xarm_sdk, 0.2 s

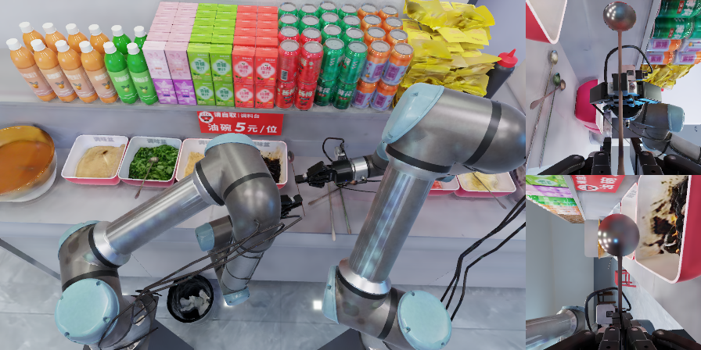R 444 -125 171, -17 98 -14, 3 -14 -99, 5. L 364 -117 169, 43 -90 0, 0 0 100, 23. Camera -132 1 1052, 56 -1 -83, 2 -100 3
right.set_servo_cartesian([444.5, -124.7, 171.0, -98.1, -0.2, 10.0])
right.set_gripper_position(51)
left.set_servo_cartesian([364.4, -117.1, 169.5, 90.2, 0.0, 25.5])
left.set_gripper_position(222)

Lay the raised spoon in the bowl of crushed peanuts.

right.set_servo_cartesian([444.5, -124.8, 171.0, -98.1, -0.2, 10.0])
right.set_gripper_position(4)
left.set_servo_cartesian([366.4, -120.2, 170.4, 90.0, -0.1, 25.4])
left.set_gripper_position(223)
